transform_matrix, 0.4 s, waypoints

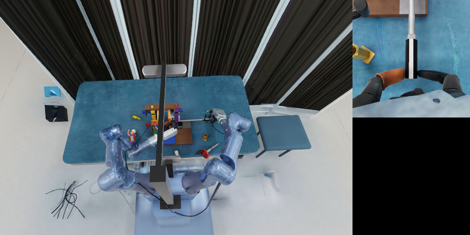R 456 -293 76, -3 51 -86, 100 1 -3, 18, tips 4 103 107, -8 120 133, -13 79 74, -29 85 66, -47 88 59. L 395 -5 197, 97 2 -25, 2 -100 0, 16, tips -3 104 108, 14 122 132, 23 76 91, 36 82 75, 55 87 71. Camera -157 -29 1265, 47 -2 -88, -5 -100 -1
right matrix: 0.008 1.000 -0.025 0.456 0.863 0.006 0.506 -0.293 0.506 -0.026 -0.862 0.076; gripper: 0.018; thumb: 0.004 0.103 0.107; index: -0.008 0.120 0.133; middle: -0.013 0.079 0.074; ring: -0.029 0.085 0.066; little: -0.047 0.088 0.059
left matrix: 0.248 0.020 0.969 0.395 0.009 -1.000 0.019 -0.005 0.969 0.004 -0.248 0.197; gripper: 0.016; thumb: -0.003 0.104 0.108; index: 0.014 0.122 0.132; middle: 0.023 0.076 0.091; ring: 0.036 0.082 0.075; little: 0.055 0.087 0.071

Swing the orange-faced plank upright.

right matrix: 0.003 1.000 -0.027 0.457 0.859 0.011 0.512 -0.280 0.512 -0.025 -0.859 0.076; gripper: 0.000; thumb: 0.003 0.103 0.107; index: -0.008 0.119 0.133
left matrix: 0.248 0.020 0.968 0.395 0.009 -1.000 0.018 -0.005 0.969 0.004 -0.248 0.197; gripper: 0.000; ring: 0.036 0.082 0.076
